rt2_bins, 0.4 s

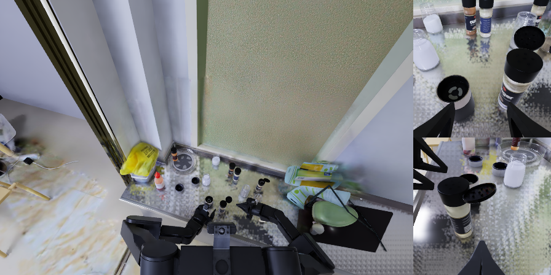R 361 -147 90, 40 84 -37, 90 -43 0, 0. L 343 14 92, 76 -52 -40, -57 -82 0, 54. Camera -110 68 1275, 64 -2 -77, 0 -100 3

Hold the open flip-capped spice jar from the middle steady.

0 128 128 128 128 128 128 255 108 110 127 131 129 114 115
